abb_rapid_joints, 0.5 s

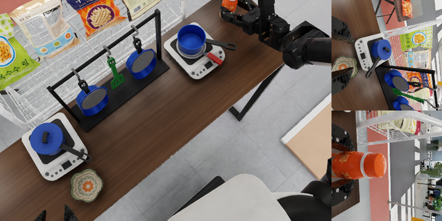R joints 121 -109 -64 -69 -104 -31 2, 570 -593 75, 92 -9 -38, -10 -99 0, 49. L joints -9 119 -53 -149 81 -12 19, 368 242 205, 73 -37 -57, -45 -89 1, 50. Camera 174 47 1040, 24 -21 -95, -66 -75 0
T_ROB_R: MoveAbsJ [120.7,-109.1,-64.3,-69.0,-104.0,-31.2,1.6], vmax, fine, tool0;
T_ROB_R: g_MoveTo 49.0;
T_ROB_L: MoveAbsJ [-8.7,118.9,-53.4,-149.4,80.7,-12.2,18.8], vmax, fine, tool0;
T_ROB_L: g_MoveTo 50.0;

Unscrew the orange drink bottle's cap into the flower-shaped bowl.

T_ROB_R: MoveAbsJ [116.2,-103.9,-64.8,-75.9,-100.1,-27.8,-1.3], vmax, fine, tool0;
T_ROB_R: g_MoveTo 5.7;
T_ROB_L: MoveAbsJ [-7.8,117.2,-47.5,-149.2,81.3,-6.2,16.8], vmax, fine, tool0;
T_ROB_L: g_MoveTo 50.2;
